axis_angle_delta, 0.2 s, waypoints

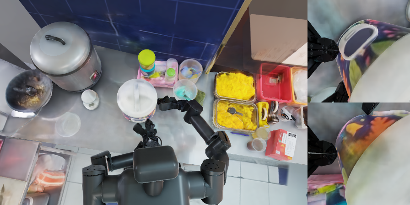R 529 -54 73, 37 59 -72, 88 4 48, 0. L 386 18 68, 71 5 -70, 52 -71 48, 0. Camera 67 3 1452, 31 -2 -95, -3 -100 1

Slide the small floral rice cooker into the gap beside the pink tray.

right position: -0.1 2.5 1.3; rotation: 0.92 0.23 0.32 3.4
left position: 1.2 1.3 1.1; rotation: 0.26 -0.93 -0.25 1.6
